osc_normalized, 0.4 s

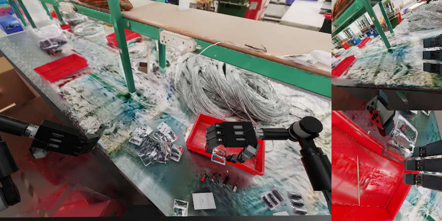R 402 -253 106, 11 -1 -99, -64 -77 -6, 48, tips -111 -57 136, -122 -127 132, -90 -138 132, -63 -152 127. L 464 420 197, 89 31 -35, 31 -95 -5, 114, tips -111 41 144, -161 174 130, -136 197 129, -109 215 122. Base. Camera 41 -2 768, 70 1 -72, 0 -100 -1

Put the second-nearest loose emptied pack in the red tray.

[0.293, -0.566, -0.012, -0.002, -0.005, -0.372, 0.17, 0.000, 0.000, 0.000, 0.000, 0.000, 0.000, 0.000, 0.000, 0.000, 0.000, 0.000, 0.000, 0.000, 0.000, 0.000, 0.000, 0.000, 0.000, -1.00, 0.000, 0.000, 0.000, 0.000, 0.000, 0.000, 0.000, 0.000, 0.000, 0.000, 0.000, 0.000, 0.000, 0.000, 0.000]
